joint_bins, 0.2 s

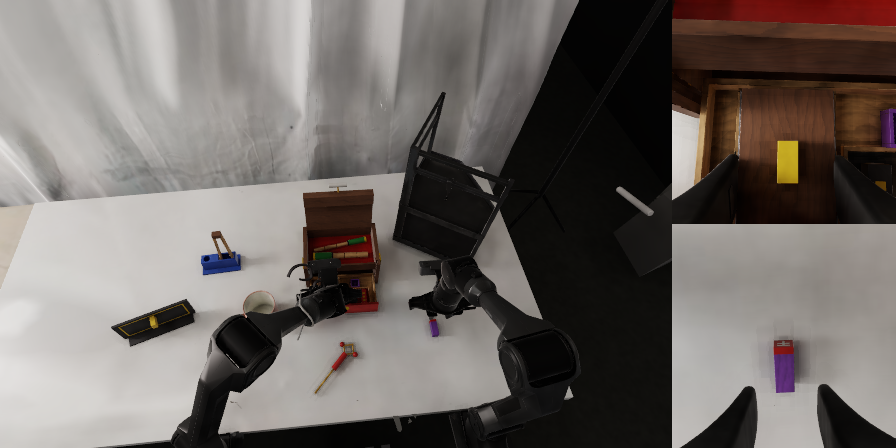R joints 12 89 -50 1 55 10, 255 -251 80, 0 0 -100, -1 -100 0, 36. L joints -50 117 -72 40 34 -79, 357 15 34, 49 -1 -87, -2 -100 0, 54. Camera -121 25 1057, 56 -4 -82, -9 -100 -1

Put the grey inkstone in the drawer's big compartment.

128 128 128 128 128 128 94 128 128 127 128 129 128 35
